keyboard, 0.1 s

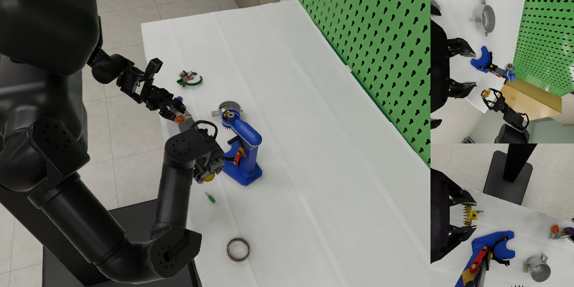R -21 931 596, 0 98 20, 84 -11 53, 48. L -126 900 832, 81 25 -53, -41 -39 -82, 62. Camera 1050, 0 79 61, 100 0 0

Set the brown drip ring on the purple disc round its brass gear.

R> a2 r9 w10 i2 j1 x12 L> d1 r5 w3 k2 q1 x1
